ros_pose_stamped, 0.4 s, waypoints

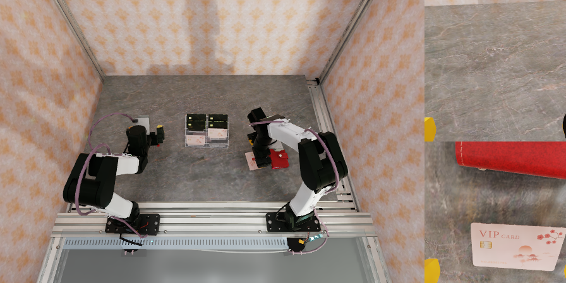R 281 -190 44, 5 3 -100, -97 -22 -5, 92. L 382 282 93, 90 7 -43, 6 -100 -3, 93. Camera -160 1 943, 49 0 -87, -1 -100 0
right_pose: {position: {x: 0.2813, y: -0.1898, z: 0.0444}, orientation: {x: -0.781, y: 0.624, z: -0.008, w: 0.027}}
right_gripper: {position: 0.0919}
left_pose: {position: {x: 0.3824, y: 0.2825, z: 0.0932}, orientation: {x: -0.844, y: -0.017, z: -0.535, w: 0.032}}
left_gripper: {position: 0.0930}

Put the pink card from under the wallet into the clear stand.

right_pose: {position: {x: 0.2716, y: -0.1924, z: 0.0457}, orientation: {x: -0.770, y: 0.638, z: 0.001, w: 0.000}}
right_gripper: {position: 0.0930}
left_pose: {position: {x: 0.3825, y: 0.2825, z: 0.0934}, orientation: {x: -0.844, y: -0.017, z: -0.535, w: 0.032}}
